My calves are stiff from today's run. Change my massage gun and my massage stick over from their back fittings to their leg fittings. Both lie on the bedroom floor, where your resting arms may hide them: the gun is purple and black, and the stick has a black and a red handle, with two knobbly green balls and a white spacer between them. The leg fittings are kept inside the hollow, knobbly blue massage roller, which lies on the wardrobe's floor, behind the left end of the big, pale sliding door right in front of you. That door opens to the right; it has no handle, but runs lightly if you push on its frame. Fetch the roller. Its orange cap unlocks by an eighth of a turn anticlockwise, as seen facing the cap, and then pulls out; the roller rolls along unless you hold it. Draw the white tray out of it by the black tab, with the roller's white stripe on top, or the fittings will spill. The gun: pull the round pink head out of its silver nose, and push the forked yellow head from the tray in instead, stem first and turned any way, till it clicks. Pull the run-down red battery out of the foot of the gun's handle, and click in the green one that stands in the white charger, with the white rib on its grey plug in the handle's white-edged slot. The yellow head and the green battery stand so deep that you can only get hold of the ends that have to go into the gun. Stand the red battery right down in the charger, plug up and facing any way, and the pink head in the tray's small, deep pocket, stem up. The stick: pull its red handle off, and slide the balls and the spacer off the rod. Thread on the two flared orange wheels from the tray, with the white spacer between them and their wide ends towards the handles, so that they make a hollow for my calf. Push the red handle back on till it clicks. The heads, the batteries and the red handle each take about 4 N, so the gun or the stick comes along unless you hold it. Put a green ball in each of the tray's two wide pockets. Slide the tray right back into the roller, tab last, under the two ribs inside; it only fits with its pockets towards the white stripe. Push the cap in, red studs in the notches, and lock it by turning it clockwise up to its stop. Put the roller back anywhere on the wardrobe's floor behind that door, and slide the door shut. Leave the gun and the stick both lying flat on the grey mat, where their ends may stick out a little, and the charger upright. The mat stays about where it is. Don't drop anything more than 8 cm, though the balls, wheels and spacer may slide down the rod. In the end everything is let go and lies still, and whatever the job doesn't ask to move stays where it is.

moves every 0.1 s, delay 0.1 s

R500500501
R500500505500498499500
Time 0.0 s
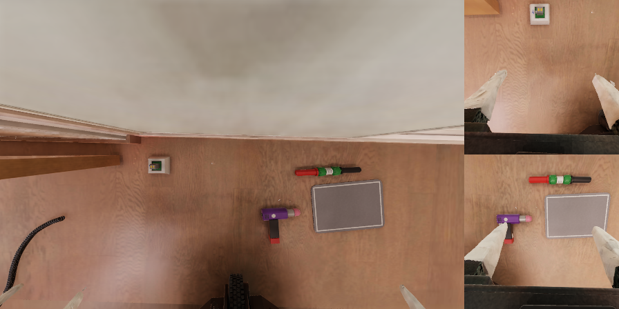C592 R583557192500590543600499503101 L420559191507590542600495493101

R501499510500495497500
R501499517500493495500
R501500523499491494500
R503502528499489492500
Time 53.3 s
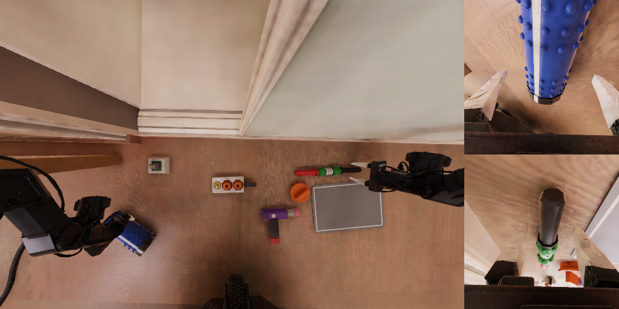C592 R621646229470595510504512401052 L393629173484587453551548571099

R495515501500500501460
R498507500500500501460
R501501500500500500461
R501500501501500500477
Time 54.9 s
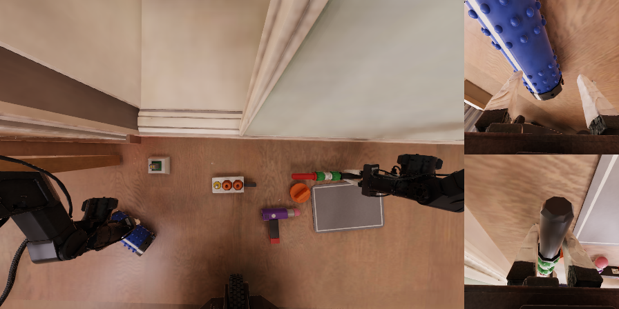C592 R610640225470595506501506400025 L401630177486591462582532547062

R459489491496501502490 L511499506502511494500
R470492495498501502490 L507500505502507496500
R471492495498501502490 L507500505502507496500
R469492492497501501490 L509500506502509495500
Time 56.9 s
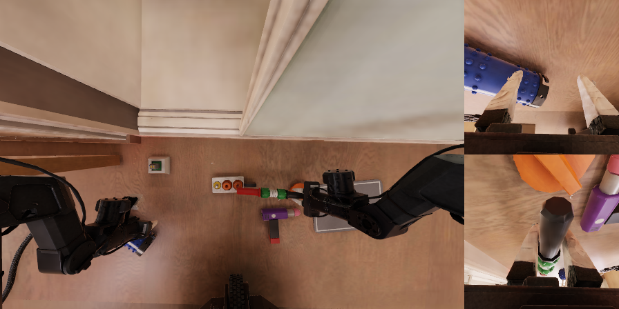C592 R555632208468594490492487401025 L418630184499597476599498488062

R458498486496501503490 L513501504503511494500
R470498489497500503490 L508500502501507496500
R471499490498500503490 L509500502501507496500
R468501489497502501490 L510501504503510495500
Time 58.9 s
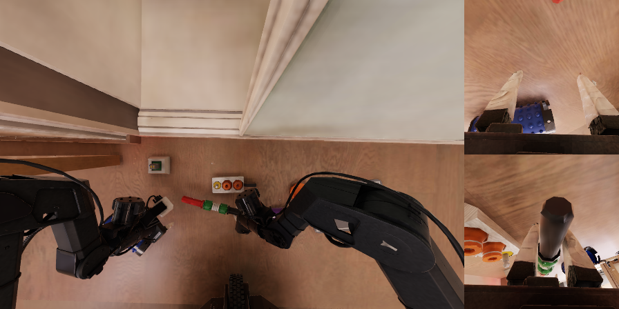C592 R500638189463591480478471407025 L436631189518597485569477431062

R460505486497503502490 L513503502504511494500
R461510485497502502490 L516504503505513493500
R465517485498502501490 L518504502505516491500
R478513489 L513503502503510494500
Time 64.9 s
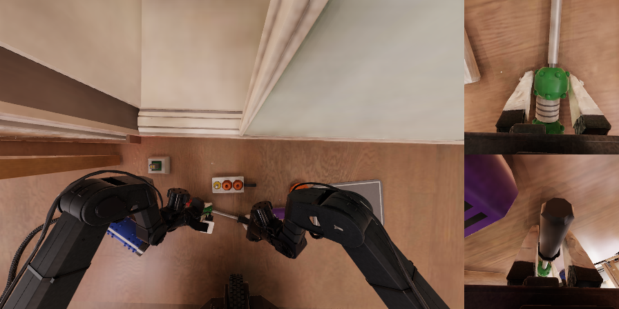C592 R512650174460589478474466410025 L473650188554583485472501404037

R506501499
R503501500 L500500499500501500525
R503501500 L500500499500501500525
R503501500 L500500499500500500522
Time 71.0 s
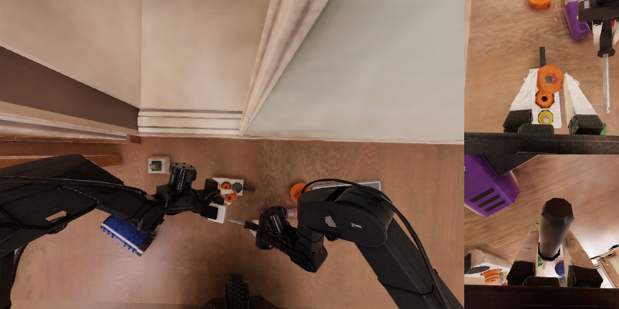C592 R517640174456587479476466409025 L496615212581557486481502402028

R488485506503498514490 L482460496502505490490
R490486505502498514490 L480462493501504489490
R490486505502497514490 L479464490501504489490
R489486506503497513490 L478467487501504490490
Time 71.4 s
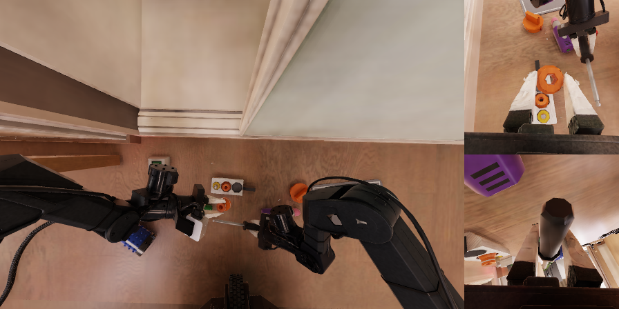C592 R515637176444581480484466407025 L490602208587545480475507404028

R489486506503498513490 L479469483501504489490
R489485506503498514490 L479470481502503488490
R490486505503497514490 L479473478501502489490
R489485506503497515490 L483474475501503489490
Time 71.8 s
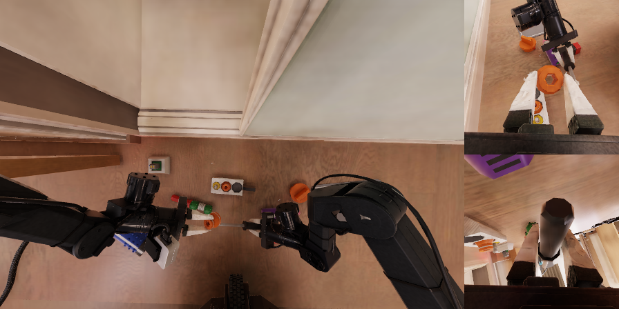C592 R515634178435574481490468406025 L483592202592532476471513405028

R489485506503498514490 L488477475501503489490
R490486507503498513490 L491480478500502491490
R490489504502498509490 L494489486499501496490
R490488505502498511490 L498492487500502496490
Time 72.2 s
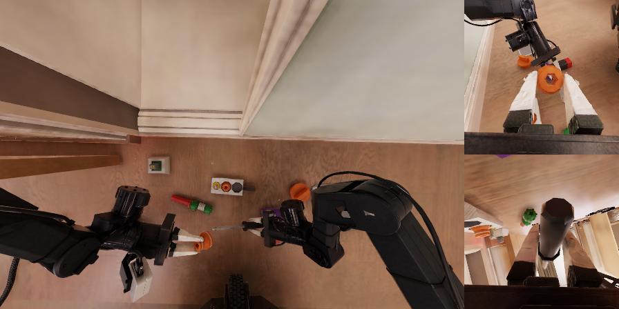C592 R514631180426564482498471404025 L478583193595518473470519407028

R489485505503497514490 L501493487501502495490
R490486506503498513490 L501493487499502496490
R490487506503498513490 L504498490499501497490
R489486506503497514490 L505501495
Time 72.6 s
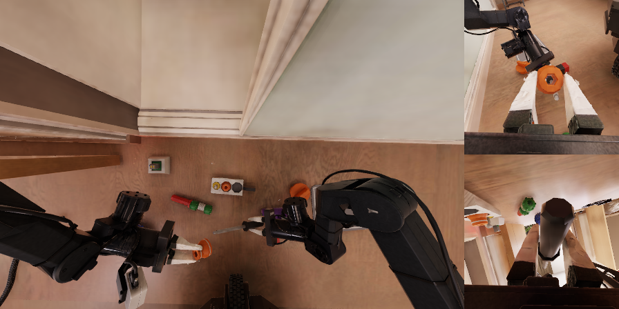C592 R513629182419555482504474404025 L479581190595514472469523408028

R490486506503497513490 L505503495
R491489505502498509490 L503501496
R490489504501499508490 L503501497
R490487503502498510490 L503502498
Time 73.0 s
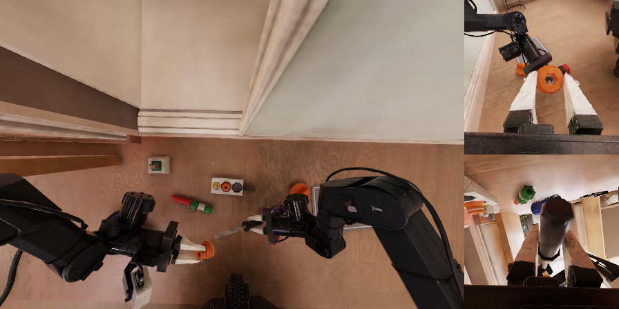C592 R513627183414547481509477403025 L480583189595513472469523408028

R490487504503498511490 L504502499
R491488505502498511490 L504503499
R491489504502498509490 L504502500
R491490503501499506490 L502501500
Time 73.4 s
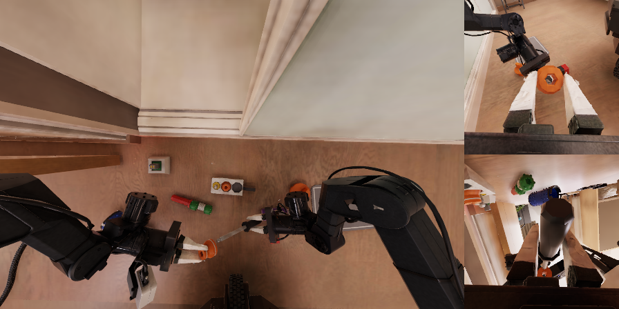C592 R512625184410539480512480403025 L481584188595513471469523408028

R491491501500499505490
R492491500500499505490
R492491500500499504490
R492491500501499504490
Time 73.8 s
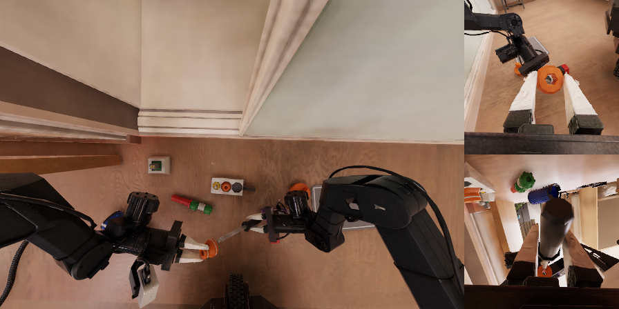C592 R512625185410538480513480403025 L482584188595513471469522408028

R493493500501500503490
R495495500
R498498500
R499499498
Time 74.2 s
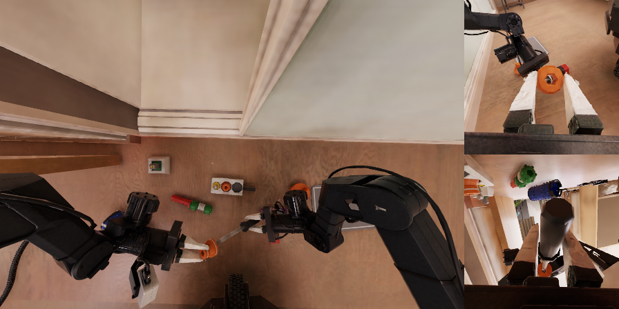C592 R510623186409536481514482403025 L482584188595513471469522408028

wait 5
L500502499
L500505500499501499490
L500504500
L500503501
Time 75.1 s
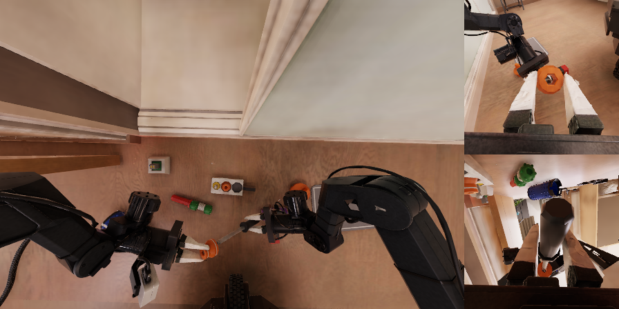C592 R510623185409536481514482403025 L482584188595512470468522408028

hold
hold
hold
L502505501501499501490
L504508500
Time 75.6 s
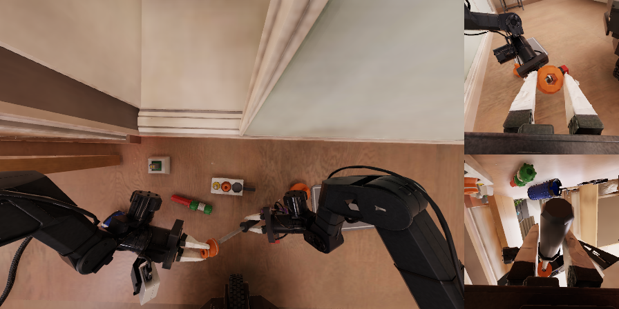C592 R510623185409536481514482403025 L482585188595512470468522408028

L506510499
L508510497
L510511499
L510511499
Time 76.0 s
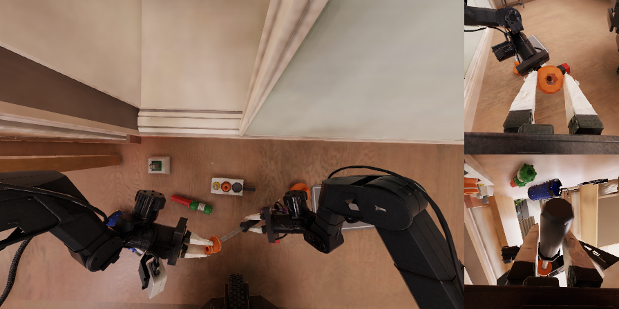C592 R510623185409536481514482403025 L484588188595513471469522408028

L509510499
L506506499
L504505499
L504505499
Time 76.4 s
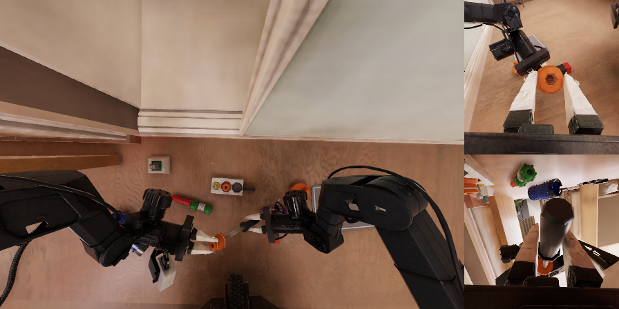C592 R510623185409536481513482403025 L487591188595513471469522408028

L505505499
L506506499
L506506499
L504505499
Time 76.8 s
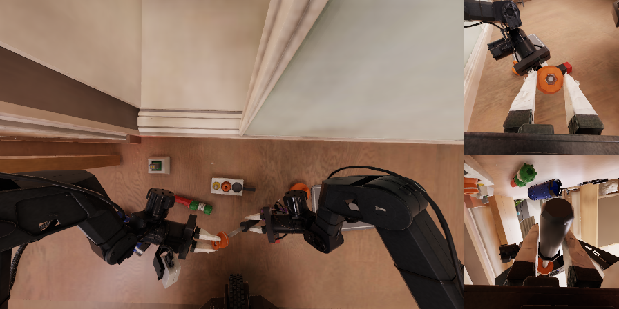C592 R510623185409536481513482403025 L488593188595513471469522408028

L502503499
hold
hold
hold
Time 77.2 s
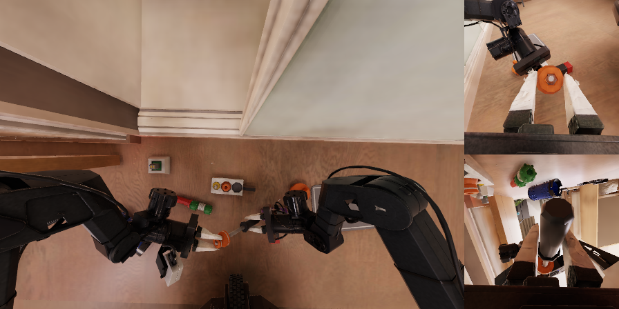C592 R510623185409536481513482403025 L489594188595512471469523408028

L501500500500500501527
L500500500500500501527
L500500500500500500523
L500500500500500500506
hold
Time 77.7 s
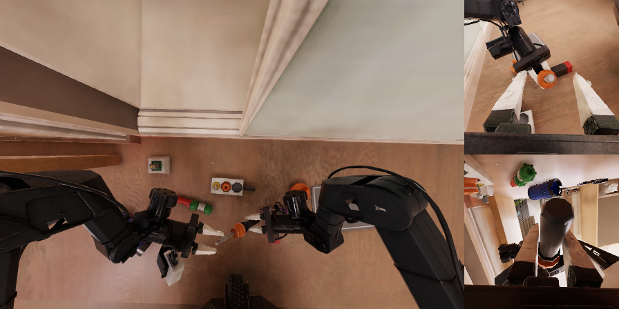C592 R510623185409536481513482403025 L489594188595513471469522408053

hold
hold
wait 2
L486500505
L471500509501500502500
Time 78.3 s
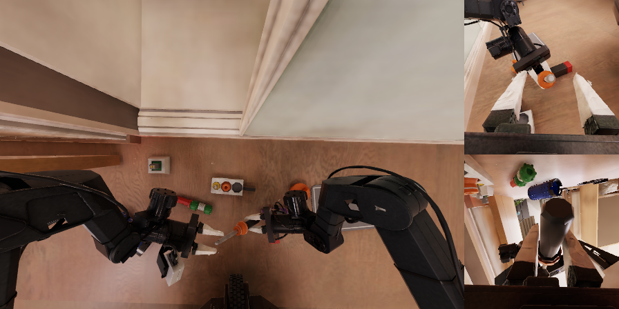C592 R510623185409536481513482403025 L489594187595513471468522408053

L473502510500499504500
L478506512501498507500
L477512510502498510500
L477522507503497516500
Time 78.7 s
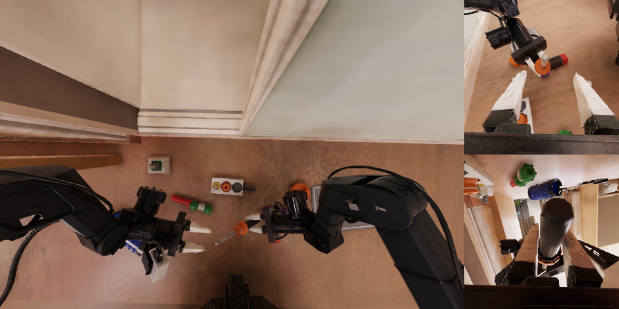C592 R510623185409536481513482403025 L479596190594519471468519407053

L482527504503497519500
L485529500502497519500
L486529498501497519500
L485531496501497520500
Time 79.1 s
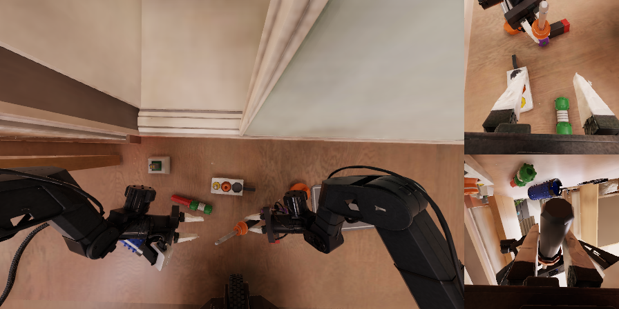C592 R510623185409536481513482403025 L472607192587543477467516407053

L486530496501497520500
L486530496501497520500
L487530496501497519500
L487530495501497519500
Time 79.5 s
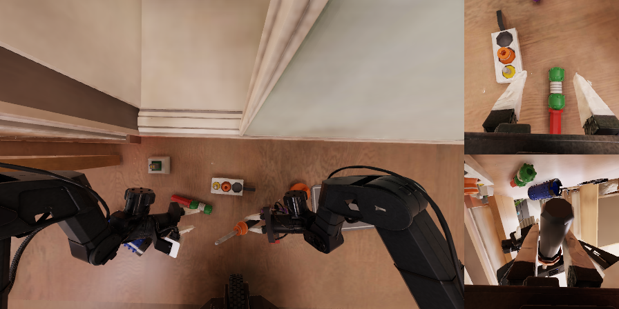C592 R510623185409536481513482403025 L466619193572567483468509406053

L488529494500497518500
L493518494500499511500
L496516495500499508500
L497518499501499509500
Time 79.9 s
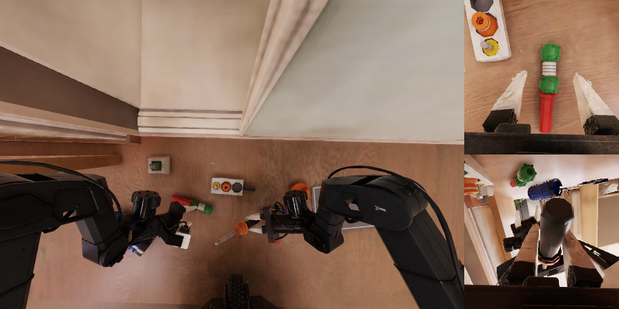C592 R510623185409536481513482403025 L461628191557581485470503405053

L497519499501499509500
L499512499500499505500
L501510498500499503500
L502510499
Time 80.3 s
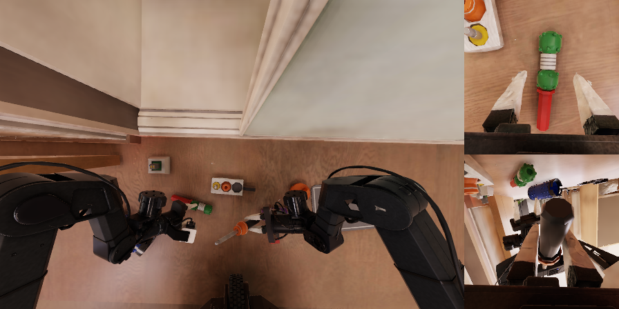C592 R510623185409536481513482403025 L460634191548586487471501404053

L503510499500500502500
L502509499
L502508499500499502500
L501507498
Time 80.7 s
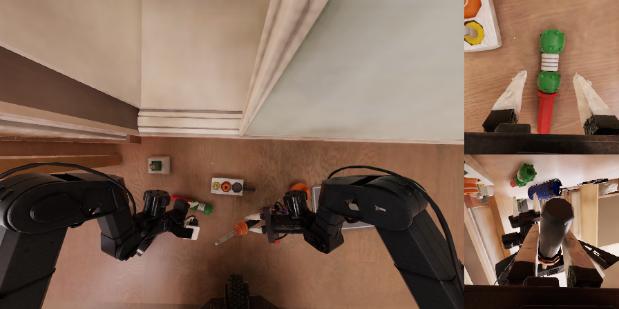C592 R510623185409536481513482403025 L461637191546588488472501404053

L502507498
L502507499500500501500
L501505500
L501502499
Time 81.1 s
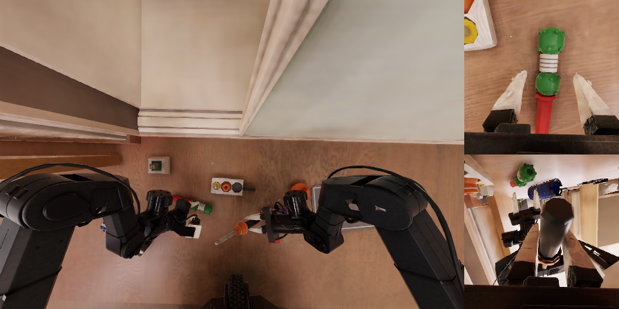C592 R510623185409536481513482403025 L461639191545589488472501404053

hold
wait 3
L505512499500499502500
L510523499
L514529496
